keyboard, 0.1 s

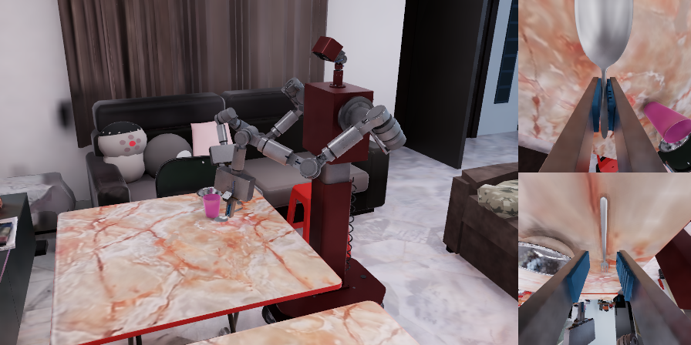R -134 766 2004, 19 84 -51, 94 0 35, 32. L -110 734 1570, -17 98 5, -85 -17 50, 6. Camera 834, 0 34 94, 100 0 0

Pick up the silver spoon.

L> a4 r4 w4 q4 j1 x6
